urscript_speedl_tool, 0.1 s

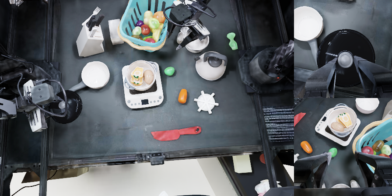R 88 660 350, -50 79 -37, -60 0 80, 48. L -291 673 125, 52 84 16, 31 -1 -95, 26. Camera 828, -1 98 22, 100 1 0

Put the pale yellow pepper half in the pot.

speedl(in_tool([0.000, -0.010, -0.001, 0.00, 0.00, 0.00]), a=5) # right
rq_move(60) # right
speedl(in_tool([0.063, -0.028, 0.034, 0.06, -0.03, -0.12]), a=5) # left
rq_move(212) # left
